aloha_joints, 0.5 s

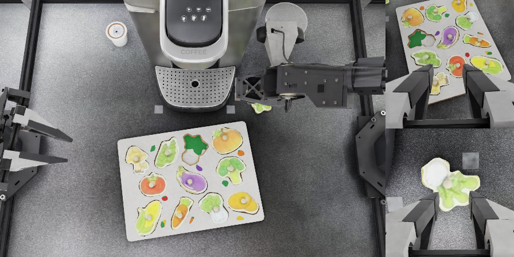R joints -14 3 34 -19 52 88, 137 -155 57, 26 -2 -97, -2 -100 2, 28. L joints -5 -64 62 -4 31 3, -30 218 241, -10 -87 -48, -99 11 1, 28. Camera -138 -1 792, 25 1 -97, 0 -100 -1
[-0.084, -1.120, 1.083, -0.078, 0.544, 0.054, 0.39, -0.251, 0.056, 0.589, -0.340, 0.900, 1.541, 0.40]

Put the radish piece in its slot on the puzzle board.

[-0.084, -1.120, 1.083, -0.078, 0.544, 0.054, 0.39, -0.257, 0.094, 0.558, -0.343, 0.895, 1.560, 0.41]
